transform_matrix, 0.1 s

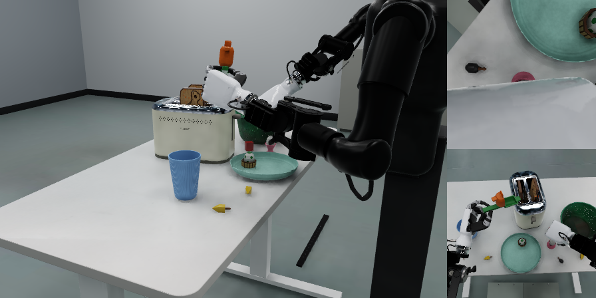R 395 -138 39, -10 10 -99, 70 71 0, 45, tips -45 117 186, -45 180 203, -49 123 148, -68 130 137, -88 137 128. L 430 123 263, 31 -81 49, 87 45 19, 14, tips 36 116 189, 39 168 200, 43 125 148, 65 130 141, 85 134 133. Camera -102 1095 403, 46 -83 -31, -88 -48 0
right matrix: -0.703 0.704 -0.100 0.395 0.696 0.710 0.103 -0.138 0.144 0.003 -0.990 0.039; gripper: 0.045; thumb: -0.045 0.117 0.186; index: -0.045 0.180 0.203; middle: -0.049 0.123 0.148; ring: -0.068 0.130 0.137; little: -0.088 0.137 0.128
left matrix: 0.376 0.872 0.314 0.430 -0.372 0.452 -0.811 0.123 -0.849 0.188 0.494 0.263; gripper: 0.014; thumb: 0.036 0.116 0.189; index: 0.039 0.168 0.200; middle: 0.043 0.125 0.148; ring: 0.065 0.130 0.141; little: 0.085 0.134 0.133

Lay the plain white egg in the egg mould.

right matrix: -0.707 0.700 -0.099 0.398 0.694 0.714 0.094 -0.134 0.136 -0.002 -0.991 0.041; gripper: 0.052
left matrix: 0.375 0.872 0.314 0.430 -0.373 0.452 -0.810 0.123 -0.849 0.187 0.495 0.263; gripper: 0.000; index: 0.039 0.168 0.199
